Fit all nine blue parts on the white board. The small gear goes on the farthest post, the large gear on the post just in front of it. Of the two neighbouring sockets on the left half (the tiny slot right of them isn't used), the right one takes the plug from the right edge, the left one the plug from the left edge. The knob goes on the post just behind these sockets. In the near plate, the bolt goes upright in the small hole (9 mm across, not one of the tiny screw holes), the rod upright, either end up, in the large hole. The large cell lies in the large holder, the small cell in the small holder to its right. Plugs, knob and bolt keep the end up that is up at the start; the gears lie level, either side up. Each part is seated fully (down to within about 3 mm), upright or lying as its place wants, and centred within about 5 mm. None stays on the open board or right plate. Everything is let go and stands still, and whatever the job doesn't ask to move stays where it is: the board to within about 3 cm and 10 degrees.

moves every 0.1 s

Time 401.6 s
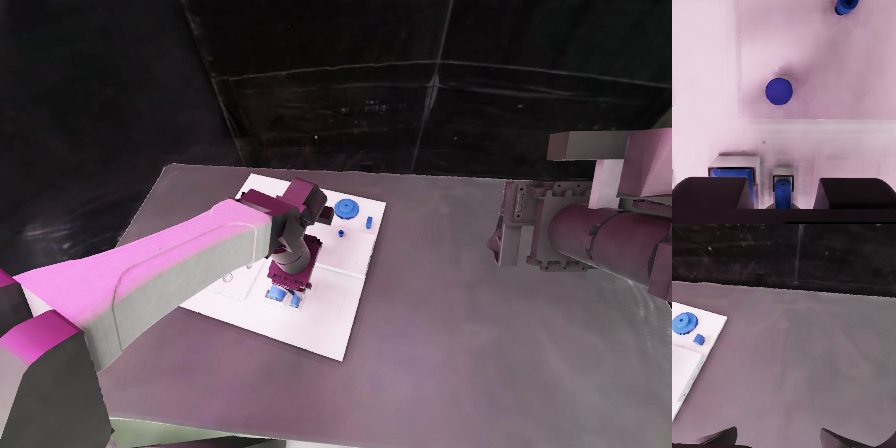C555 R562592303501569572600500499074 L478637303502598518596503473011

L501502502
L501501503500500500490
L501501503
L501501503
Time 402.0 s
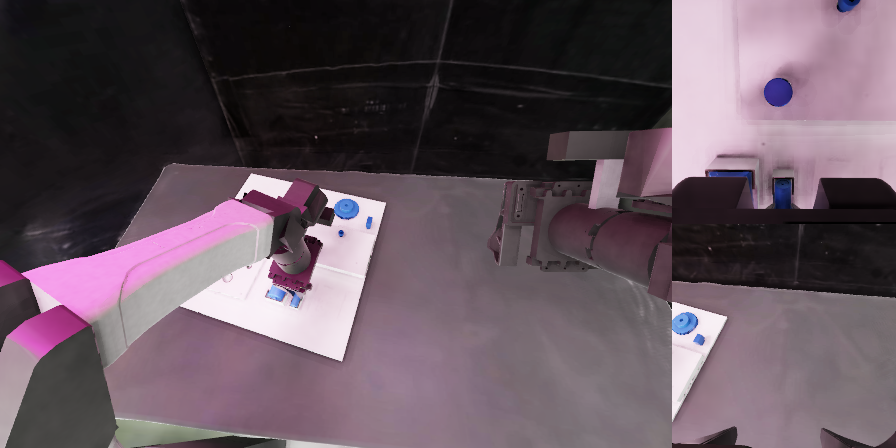C555 R562592303501569572600500499074 L478638303502598518596503473011

L501499503
L501499503
L501499503
L501499503
L501499503
L501499503
L501499503
L501499503
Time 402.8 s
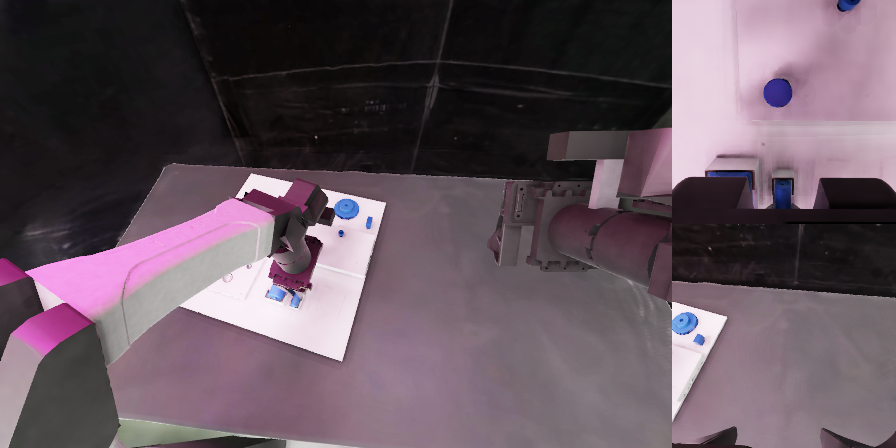C555 R562592303501569572600500499074 L478638303502599517596503472011

L501499503
L501499503
L501499503
L501499502
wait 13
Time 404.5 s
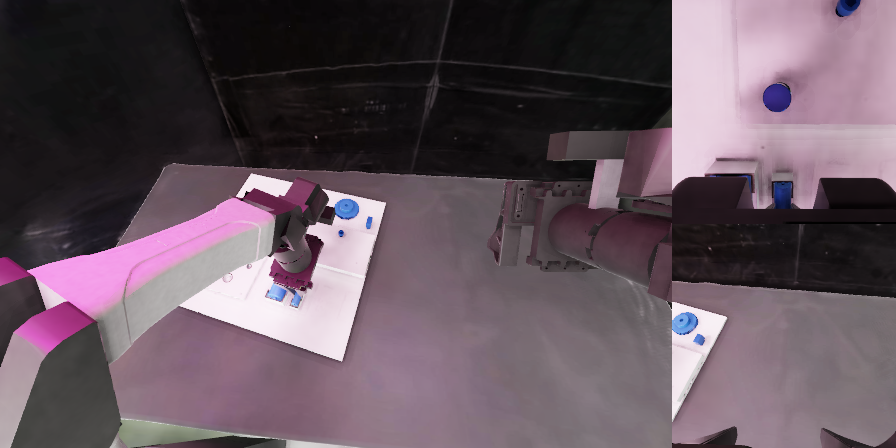C555 R562592303501569572600500499074 L478638303502598518596503472011

hold
hold
L500499500500500501514
L500499500500500501511
L500499500500500501511
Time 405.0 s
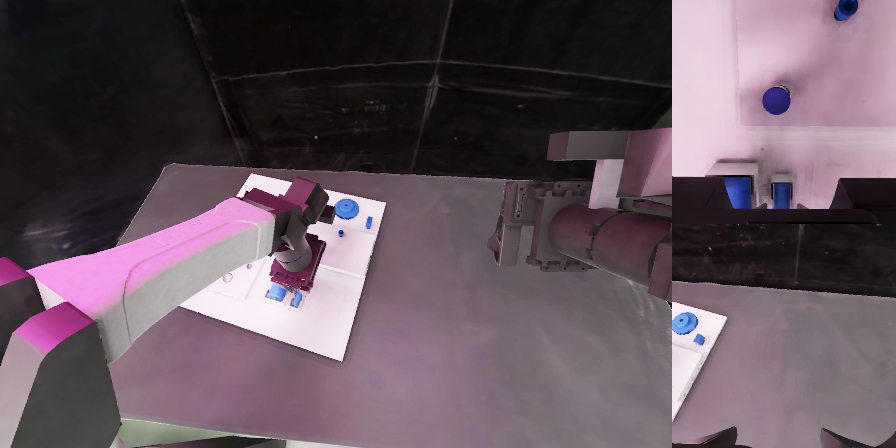C555 R562592303501569572600500499074 L478637304503598519596503472023

L499500498
L498501496
L498502495
L497502495
L497499496499500501500
L497496496500500500500
L498484497503500498500
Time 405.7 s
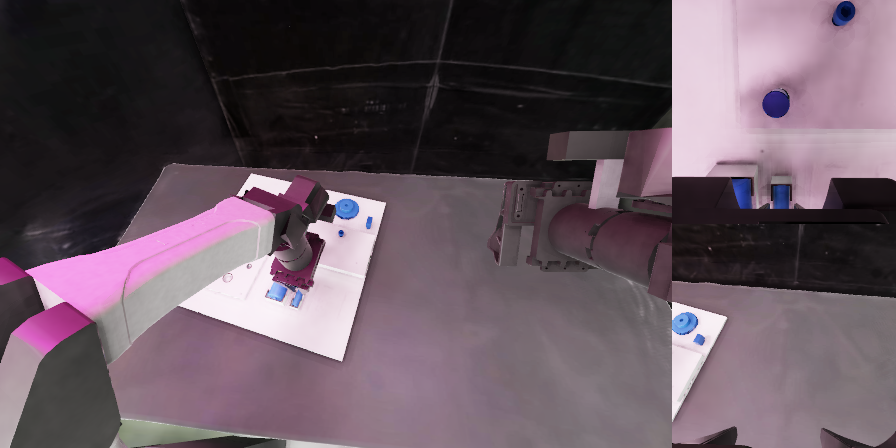C555 R562592303501569572600500499074 L479637304503598519596503472021

L498473497506500497500
L501461505511501494510
L503455512515502493510
L506464525516505493500
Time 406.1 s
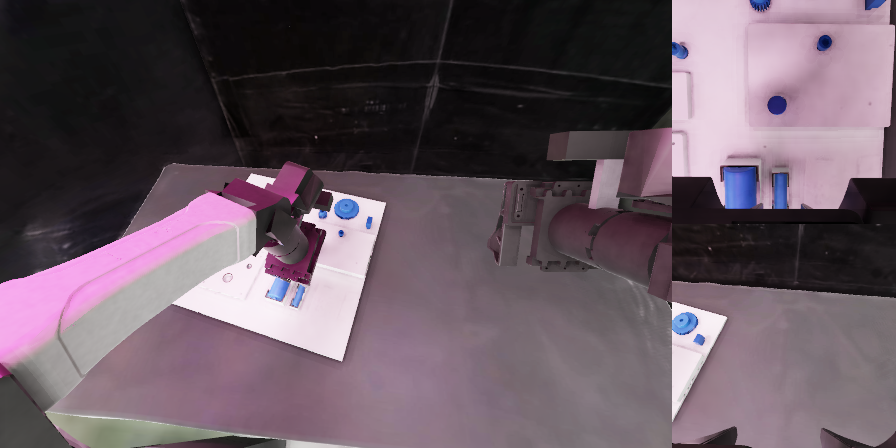C555 R562592303501569572600500499074 L479629305507596527596501472032

L509474539517507493500
L512483550518508494500
L514489555517509495500
L513498546513509497500
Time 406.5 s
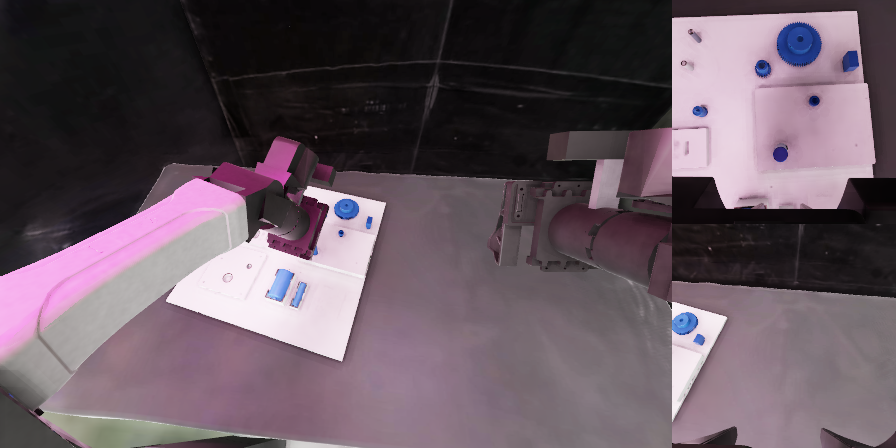C555 R562592303501569572600500499074 L482621317513590541595501468031

L511503535509508498500
L506507520505506499500
L504509513502504499500
L503508509501503499500
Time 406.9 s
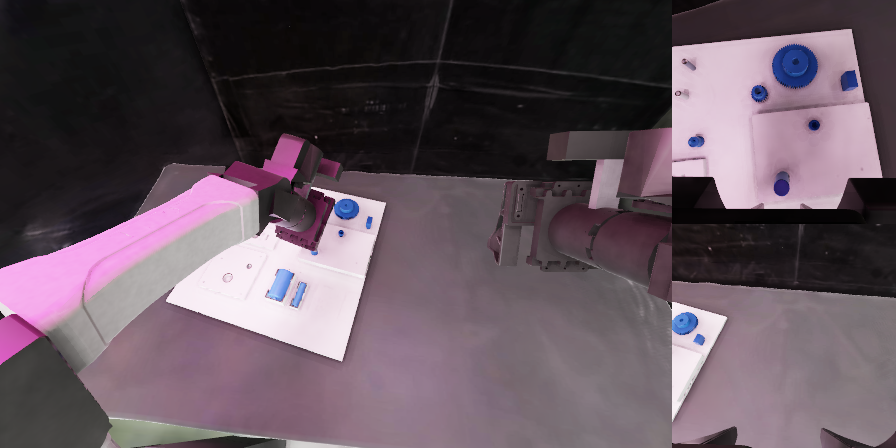C555 R562592303501569572600500499074 L484624324516588545593503462031

L502507506
L501504505
L501501505
L501501504
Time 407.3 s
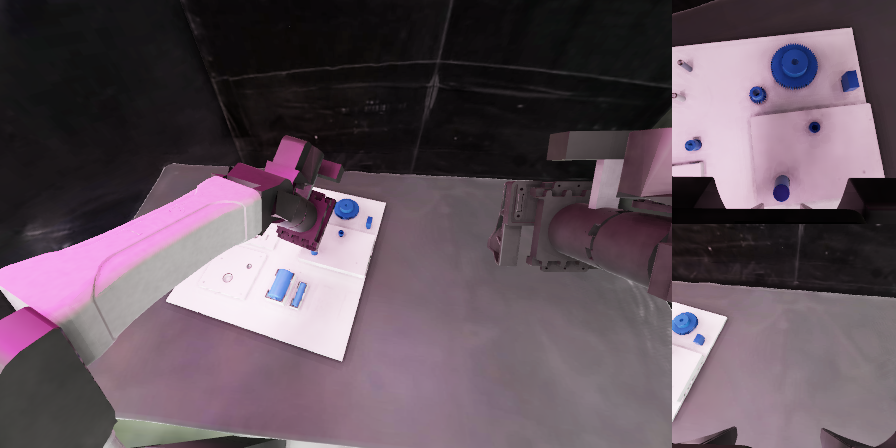C555 R562592303501569572600500499074 L484625325516588545592503462031

L501502504
L501502503
L500502503
L500502502
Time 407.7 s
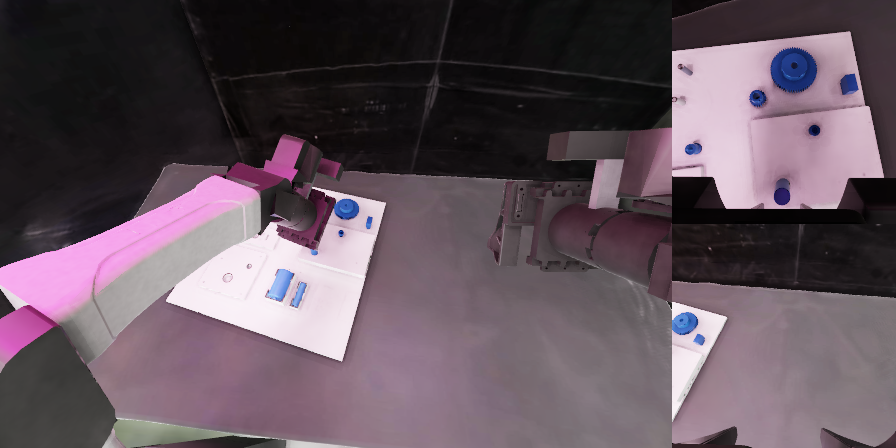C555 R562592303501569572600500499074 L485625326518587546592502461031

L500502500
L500502499
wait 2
L500505500498500501500
L501509502
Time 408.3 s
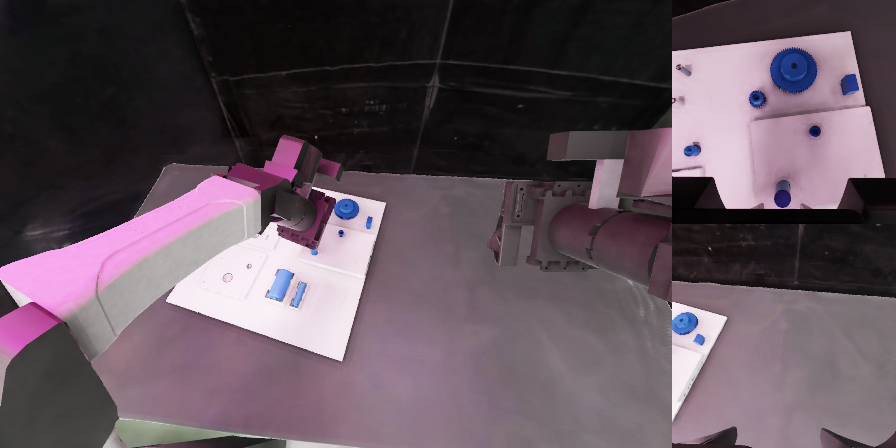C555 R562592303501569572600500499074 L485626326518587545592502461031

L502516503496500502500
L502519504496500502500
L503517504496500502500
L502515503497500502500
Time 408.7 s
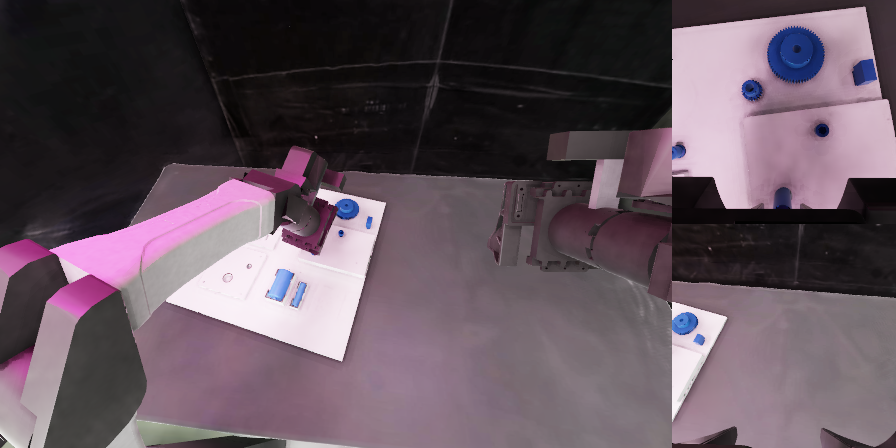C555 R562592303501569572600500499074 L485634326515590540592502460031

L502508503
L502503502499500500500
L502498503
L502496503
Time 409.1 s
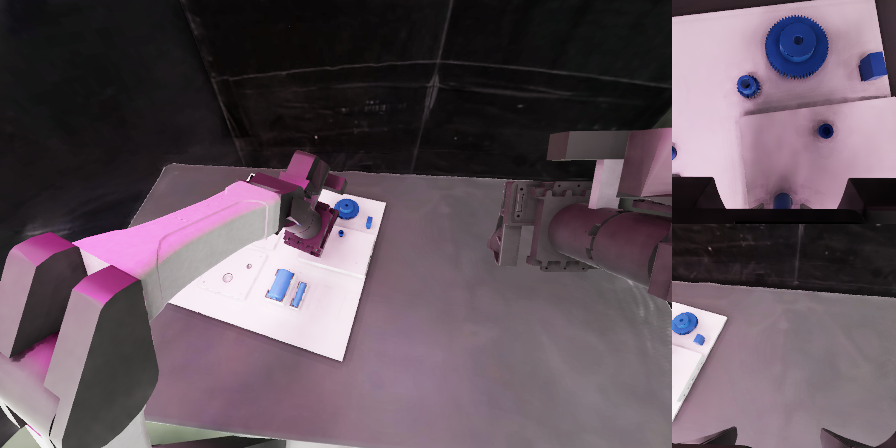C555 R562592303501569572600500499074 L485636326515591538592502460031

L502496503
L501496502
L501496502
L500497501
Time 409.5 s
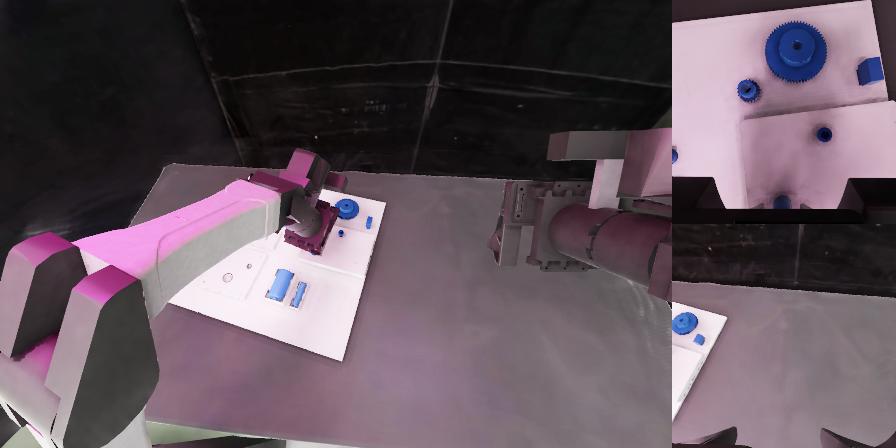C555 R562592303501569572600500499074 L485636327515591539592502460031

hold
hold
L499501498
L499501498
hold
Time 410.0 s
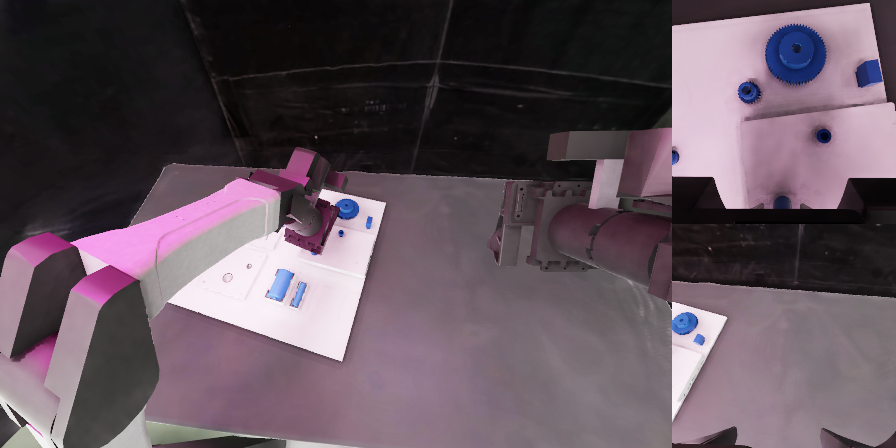C555 R562592303501569572600500499074 L485635327515591539592502460031

hold
hold
hold
L500500500500500500469
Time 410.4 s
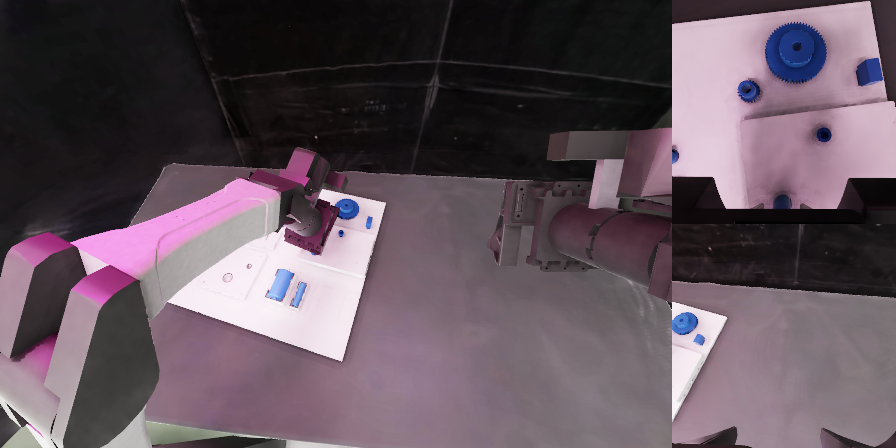C555 R562592303501569572600500499074 L485635327515591539592502460031

L500500500500500500469
L500500500500500500483
L500500500500500500488
L500500500500500500488
L500500500500500500488
L500497500
L500494500501500500490
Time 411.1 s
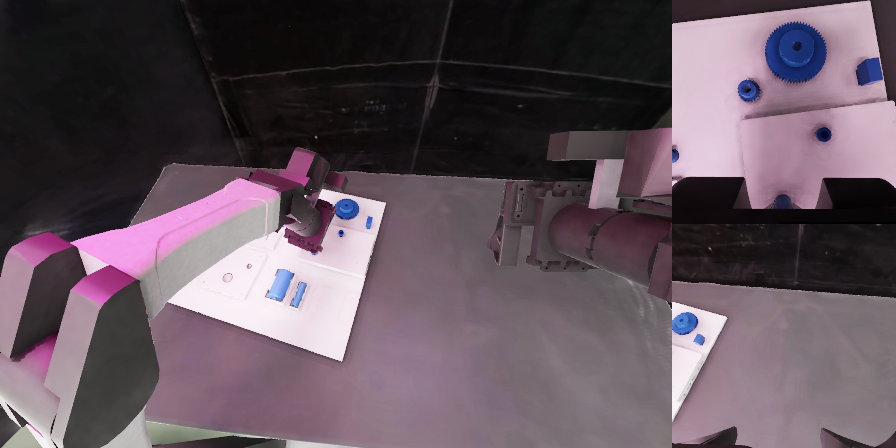C555 R562592303501569572600500499074 L485635327515591539592502460013

L500482499504500498490
L500470499507500497490
L497456498510499496490
L495445497512499495490
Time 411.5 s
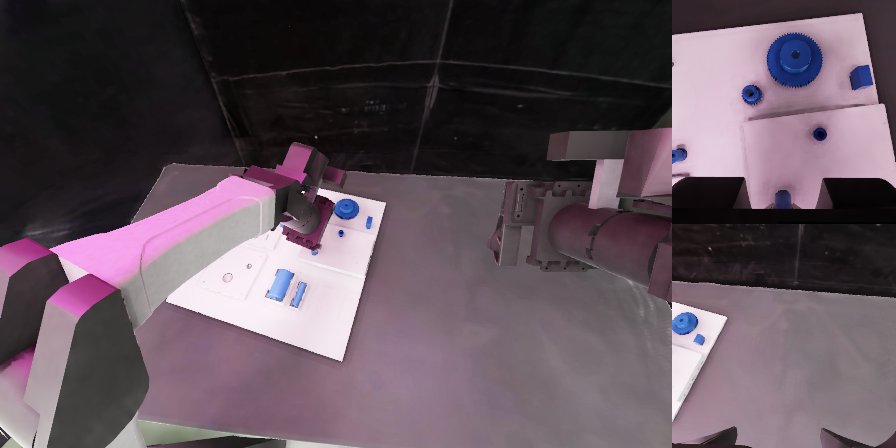C555 R562592303501569572600500499074 L485630327517589542592501460013

L483449493511497495490
L472460489508494497490
L454479482503490499490
L444492479499488501490
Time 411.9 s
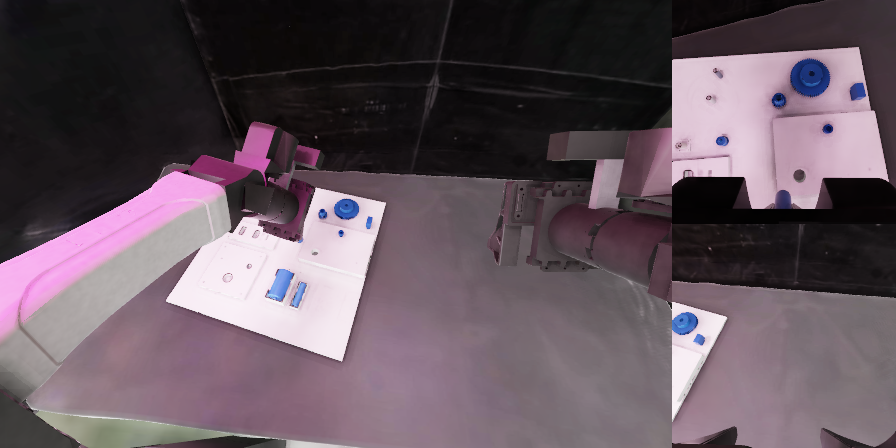C555 R562592303501569572600500499074 L476617325517585550594501467013

L434500476497485502490
L429501475496483502490
L431508474495482502490
L434513475494482502490
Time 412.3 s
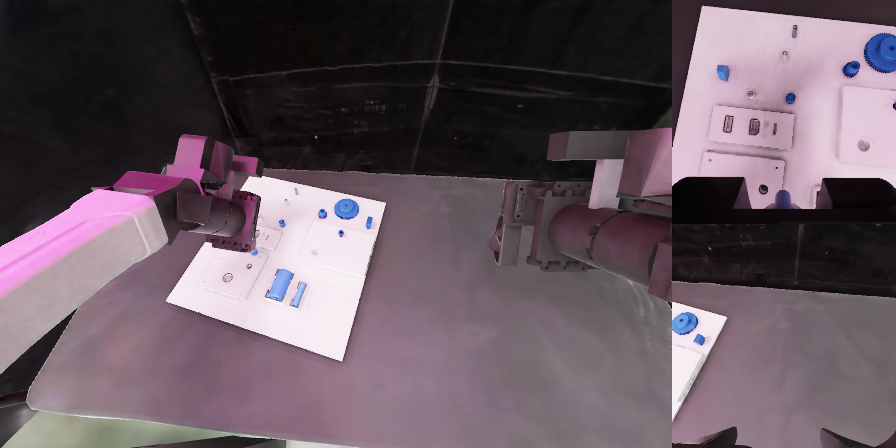C555 R562592303501569572600500499074 L453620319506588548599501486013

L447522478491485502490
L458528481490488502490
L475528487490492501490
L486531490490495501490
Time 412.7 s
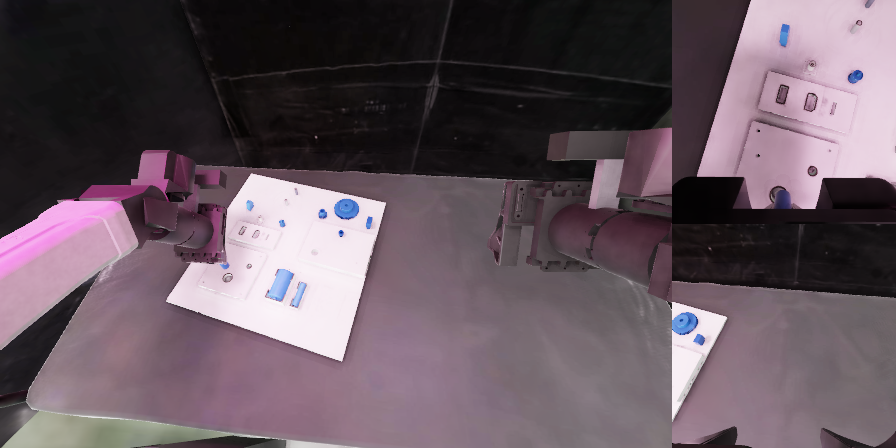C555 R562592303501569572600500499074 L439625316499591542600501499013

L495526491491498501490
L498517492494499501490
L499509494
L499505495
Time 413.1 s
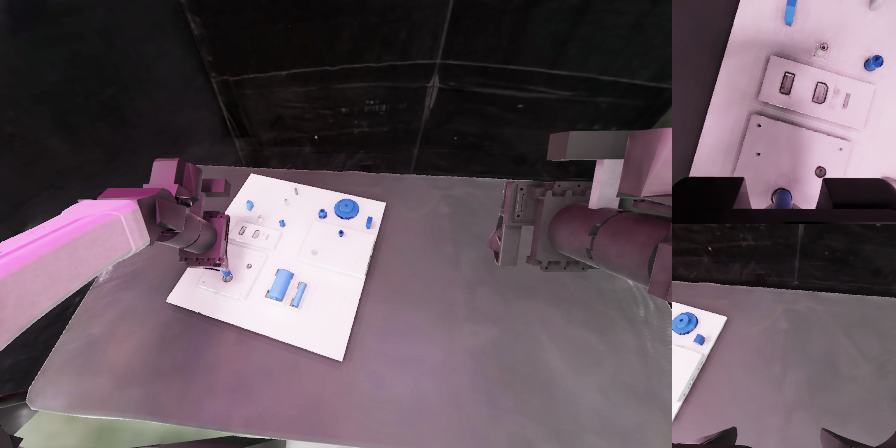C555 R562592303501569572600500499074 L438631315498594535600502500013

L499504495
L499504495
L499504495
L499504495
L499504496
L500502498
hold
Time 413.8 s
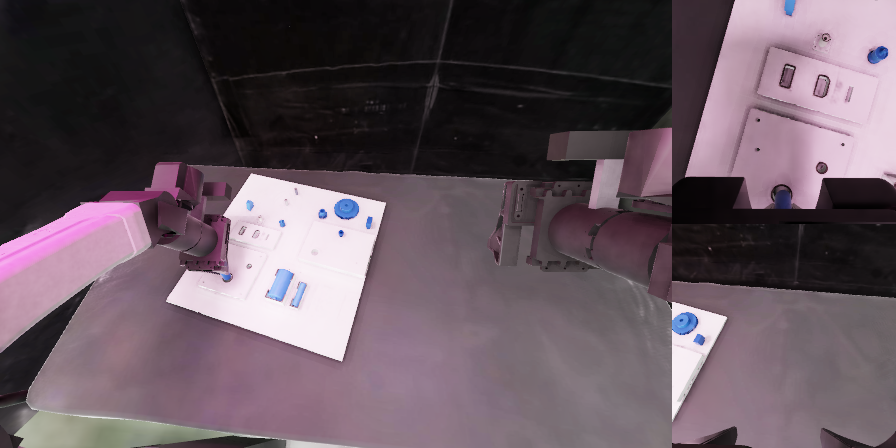C555 R562592303501569572600500499074 L438632314498594534600502500013

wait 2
L499501500
L499503500500500501490
L499504501
L500504503499500500490
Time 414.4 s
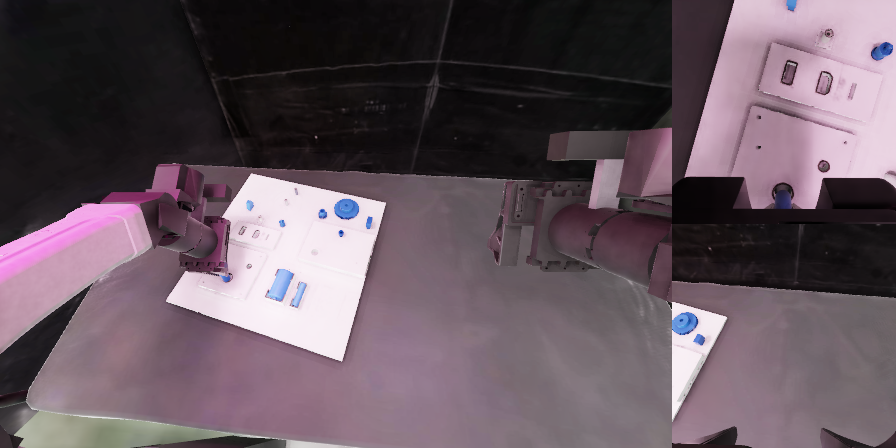C555 R562592303501569572600500499074 L438633313498594533600502500013

L500505504
L500505505
L501503506
L501504506
L501505506
L501506505499501500490
L501506505
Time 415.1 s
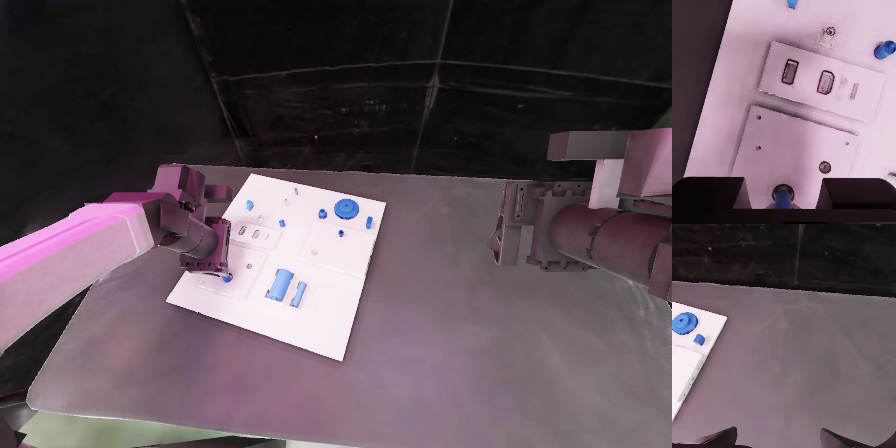C555 R562592303501569572600500499074 L438633313498595532600502500013

L501507504
L500507503
L500507502
L500507502
L501507502
L501507502
L501507502
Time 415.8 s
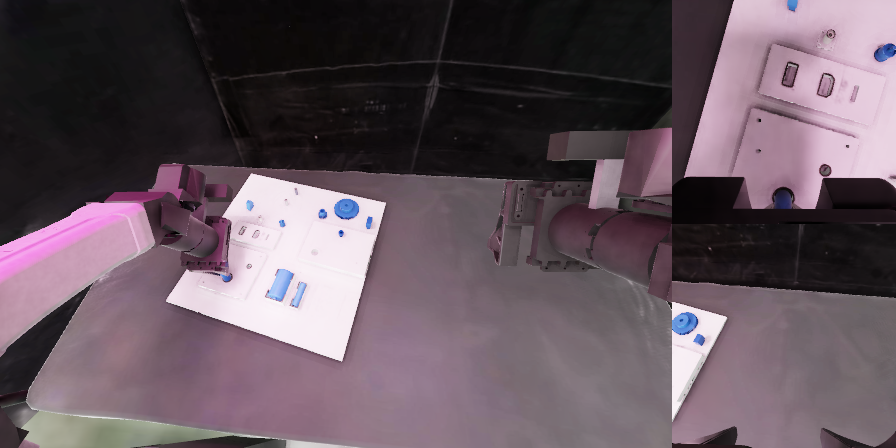C555 R562592303501569572600500499074 L438634314497595532600502500013

L500506501
hold
hold
hold
L500500501500500500514
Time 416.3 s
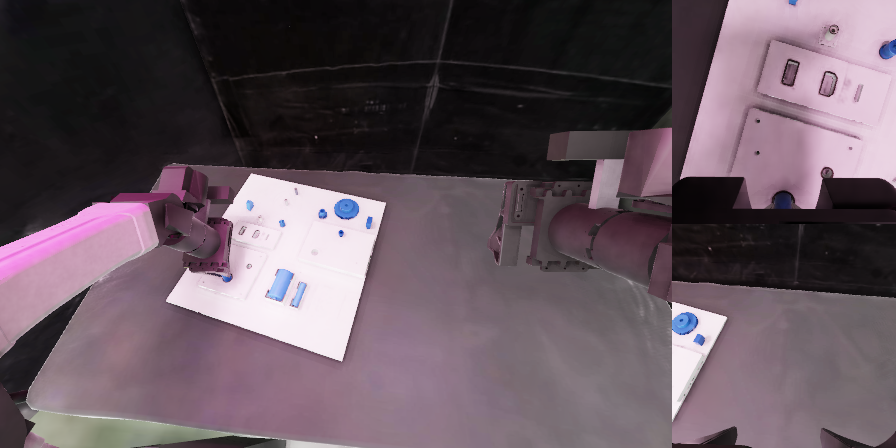C555 R562592303501569572600500499074 L438635314497595531600502500013

L501500501500500500512
L501500501500500500511
L500498501
L500497502
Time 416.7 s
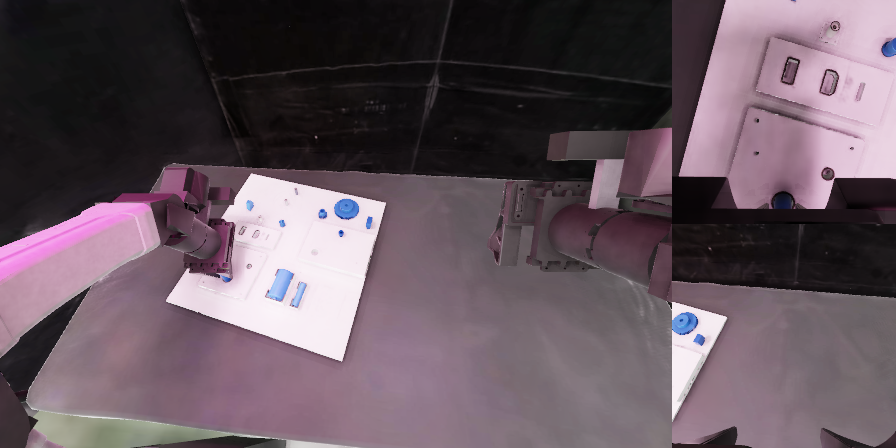C555 R562592303501569572600500499074 L438636313498595530600502500023

L500497502
L500497502
L500494502
L500491502502500500500
L500479502506500500500
L500467502510500500500
L502453502515501499500
L503445502517501499500
L512454503514504499500
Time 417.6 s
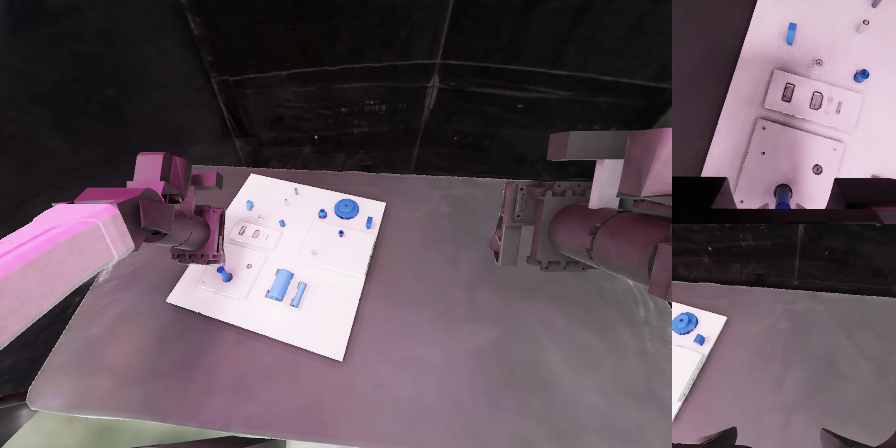C555 R562592303501569572600500499074 L438623315498590544600502501023

L520467504510506499500
L537481509505511500500
L550486515502514500500
L563489523502517500500
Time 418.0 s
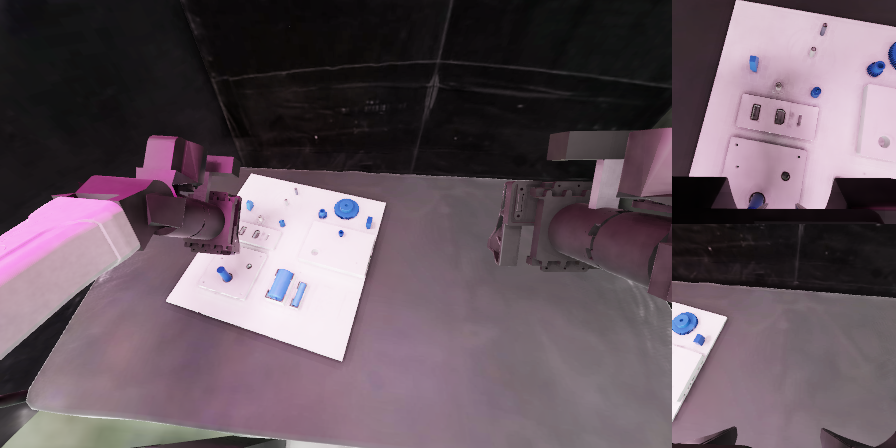C555 R562592303501569572600500499074 L450616319504587550599502488023

L570496527500518500500
L574501525499518500500
L576501524499517500500
L572500523500515500500
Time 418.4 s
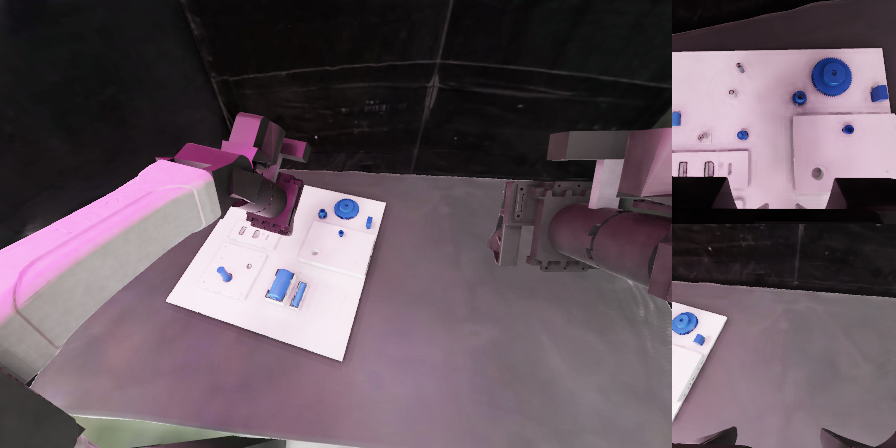C555 R562592303501569572600500499074 L473616328514586549596502470023

L568501522500513500500
L556510518499510500500
L545519514497508501500
L529529507494505503500
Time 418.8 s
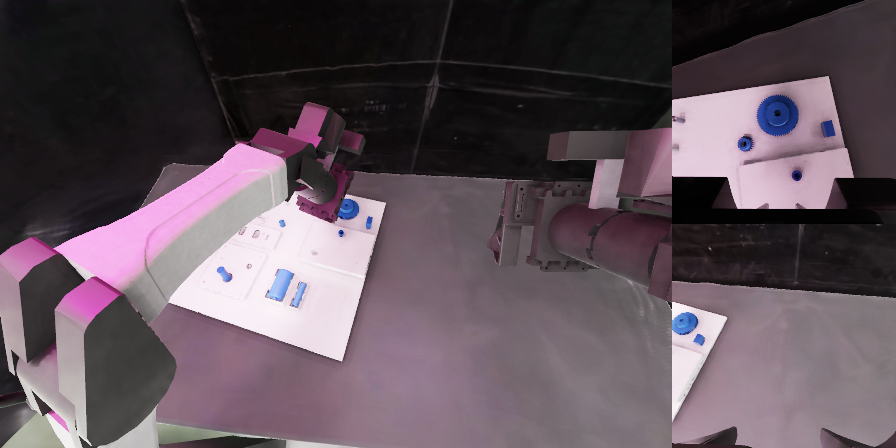C555 R562592303501569572600500499074 L496619336521585548590502457023

L519533503493504504500
L509531499493502504500
L504527497493501503500
L502516498496501502500
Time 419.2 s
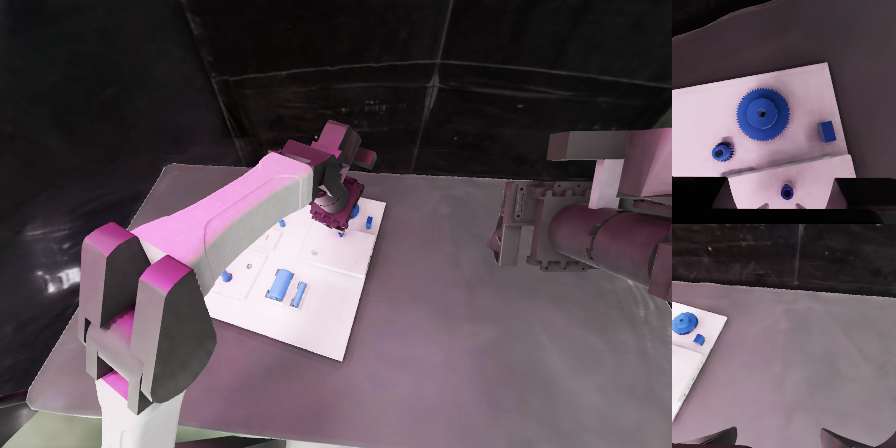C555 R562592303501569572600500499074 L498630337519589541589502455023

L502509499
L502503499
L503501499
L503501499
L503501499
L503501499
L503501499
L502501499
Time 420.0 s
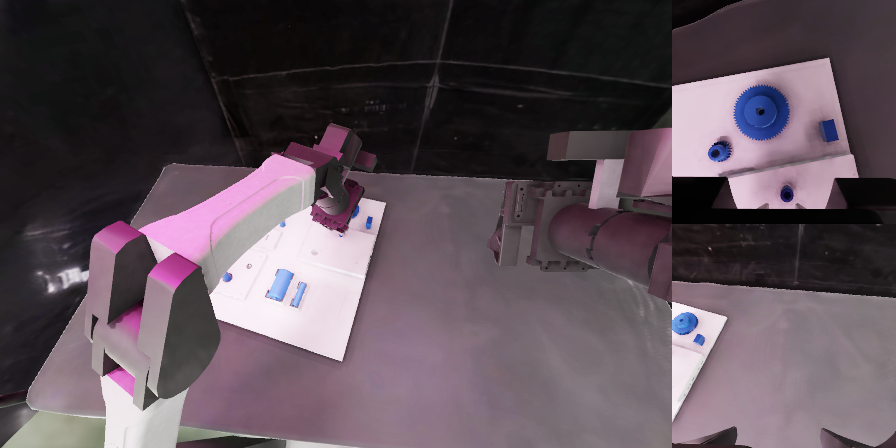C555 R562592303501569572600500499074 L498631337518590540589502455023

L502501500
hold
hold
hold
hold
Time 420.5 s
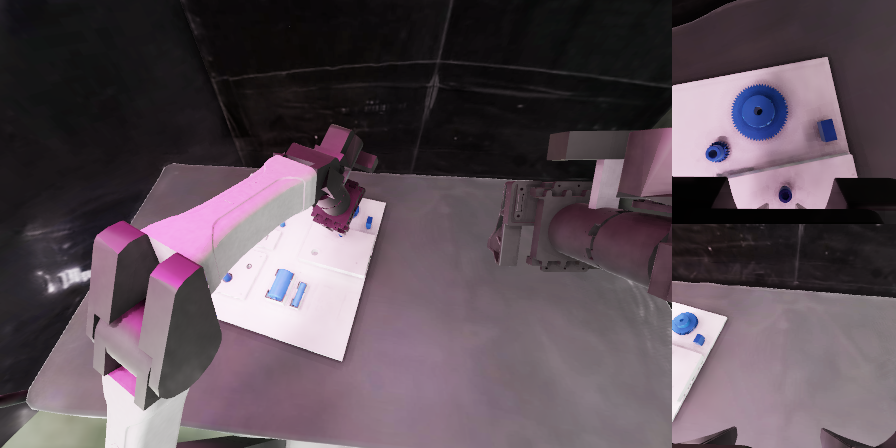C555 R562592303501569572600500499074 L499631336518590540589502455023

hold
hold
hold
L501502501
L503504502499500500500
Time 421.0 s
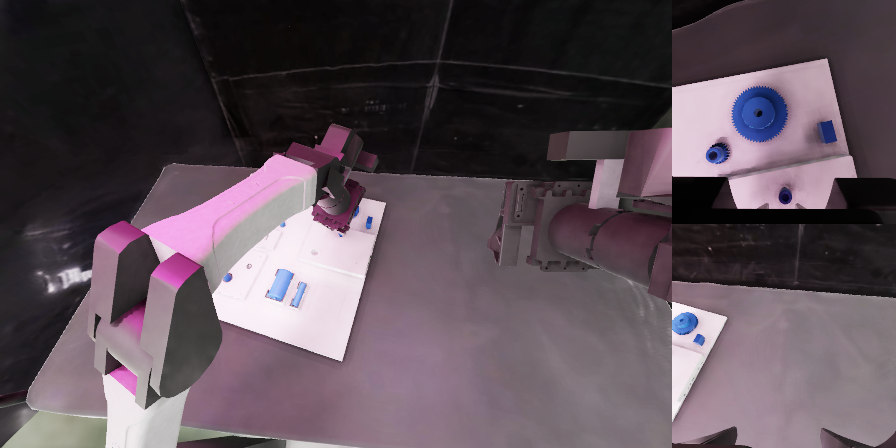C555 R562592303501569572600500499074 L499631337518590540589502455023

L504508504498500500500
L505511503
L503512500497500500500
L501512497496500500500
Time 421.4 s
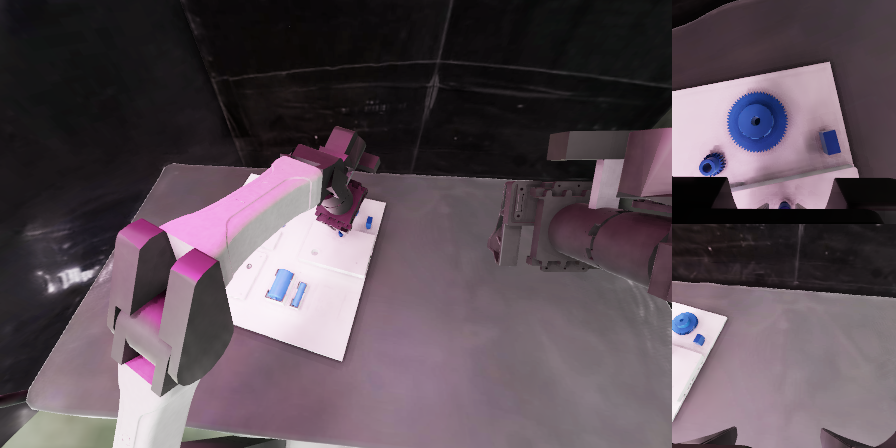C555 R562592303501569572600500499074 L500634339518590539589502454023

L501507497
L501504497
L501501497
L501500497
L501500497
L501501498
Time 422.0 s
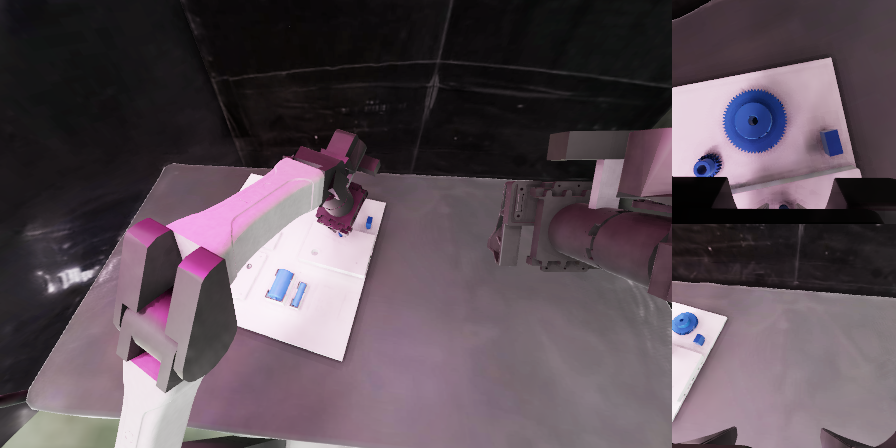C555 R562592303501569572600500499074 L500636338518591538589502454023

L500500498
hold
hold
hold
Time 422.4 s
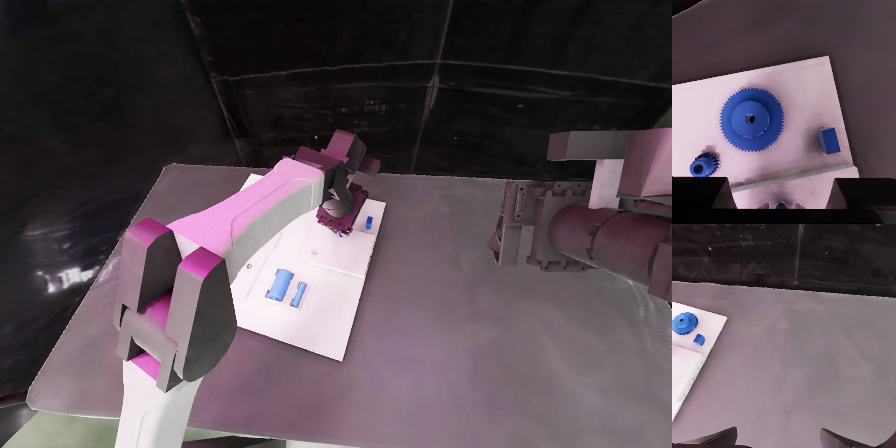C555 R562592303501569572600500499074 L501636338519591537589501454023

hold
hold
L499500500500500500477
L500500500500500500477
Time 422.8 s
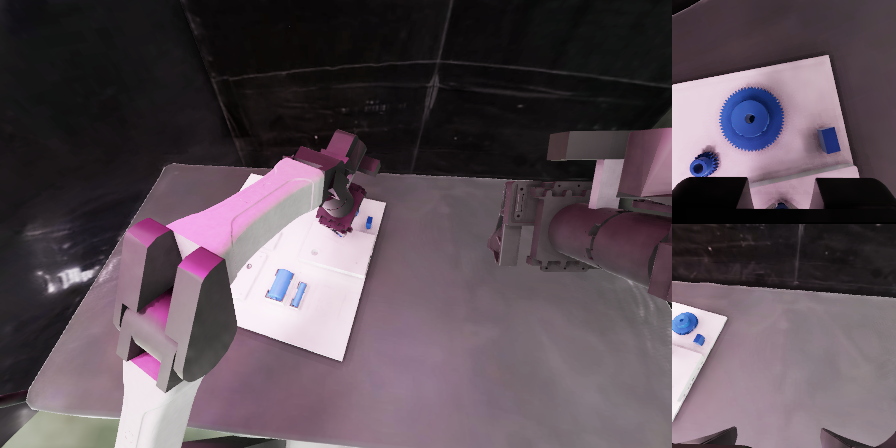C555 R562592303501569572600500499074 L501636338519591537589501454011

L500500500500500500490
L500500500500500500491
L500500500500500500491
L500500500500500500491
L500497500
L500494500501500500491
L500482500503500498491
L500471500505500497491
L499459499508500496491
L499447498510500495491
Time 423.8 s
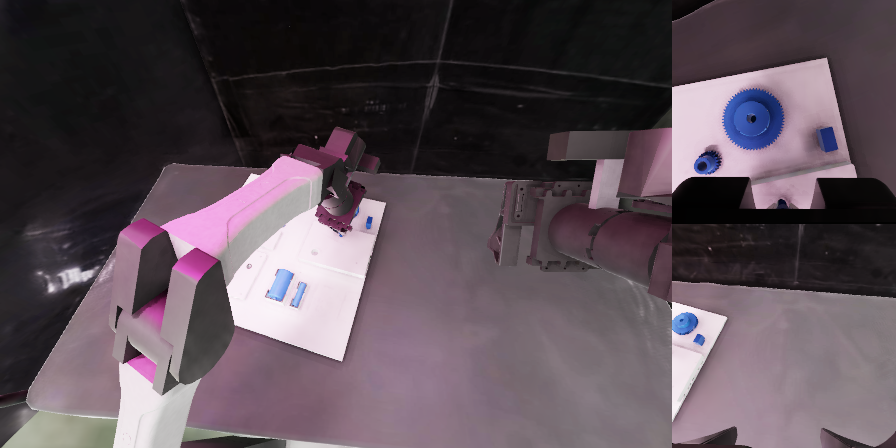C555 R562592303501569572600500499074 L500633338519590539589501454010

L493449496509499496491
L488458495507498497491
L472477489501495500491
L459492484497493502491
